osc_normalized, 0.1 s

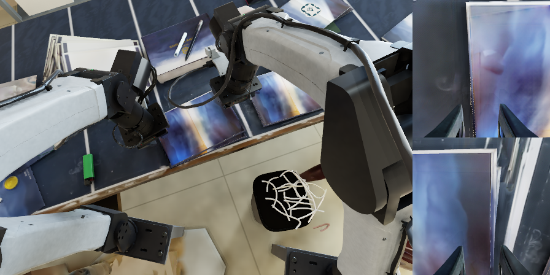R 353 40 48, 3 18 -98, 60 -79 -13, 29. L 236 204 42, 8 -9 -99, 59 -80 12, 29. Camera 58 1 562, 34 15 -93, 17 -98 -9

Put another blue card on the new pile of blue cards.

[0.002, 0.002, -0.029, 0.000, 0.000, 0.000, 0.39, 0.000, -0.003, -0.026, 0.000, 0.000, 0.000, 0.40]
